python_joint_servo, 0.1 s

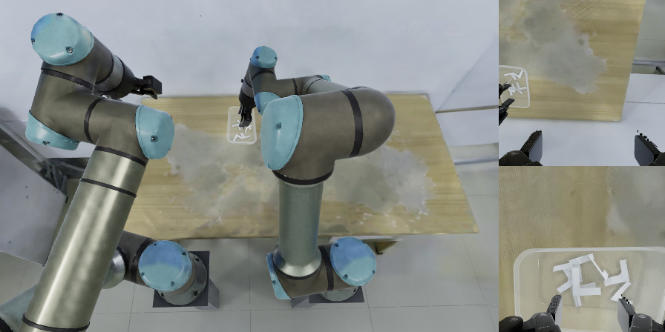R joints 98 -67 106 -133 -77 -82, 557 40 69, 3 23 -97, -100 -1 -4, 56. L joints 73 -126 113 -103 -83 -15, 371 293 415, 45 0 -89, -2 100 -1, 87. Camera -153 26 994, 48 -1 -88, -2 -100 0
right.servo_j([1.706, -1.166, 1.847, -2.330, -1.342, -1.433])
right.gripper.move(0.056)
left.servo_j([1.280, -2.202, 1.972, -1.801, -1.453, -0.270])
left.gripper.move(0.087)

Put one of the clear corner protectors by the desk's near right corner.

right.servo_j([1.692, -1.158, 1.836, -2.313, -1.322, -1.481])
